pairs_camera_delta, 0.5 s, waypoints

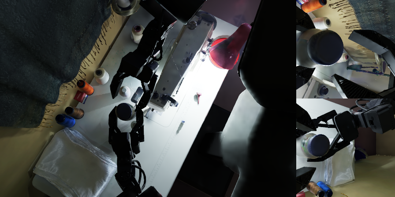R -69 14 694, -38 74 56, -86 -51 9, 73. L -74 34 772, -6 -78 63, 100 -8 0, 64. Camera 1000, 0 -18 -98

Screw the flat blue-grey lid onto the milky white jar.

R: position x=+12 y=-18 z=-11 rotation rx=-1.0 ry=-0.5 rz=-0.5 grip=+1 | L: position x=+0 y=+1 z=+2 rotation rx=-0.2 ry=+0.0 rz=-0.1 grip=-40
